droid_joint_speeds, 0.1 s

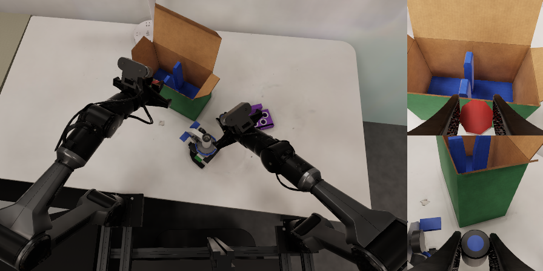R joints 36 75 -44 19 3 -21, 284 -23 194, 60 58 -55, 70 -71 2, 23. L joints -20 66 -51 6 28 -7, 342 181 261, 78 -26 -57, -32 -95 1, 27. Camera -23 2 878, 34 4 -94, 12 -99 0

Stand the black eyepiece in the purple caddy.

[-0.24, 0.17, 0.22, -0.06, -0.42, 0.10, 1.00, 0.00, 0.00, 0.00, 0.00, 0.00, 0.00, 1.00]
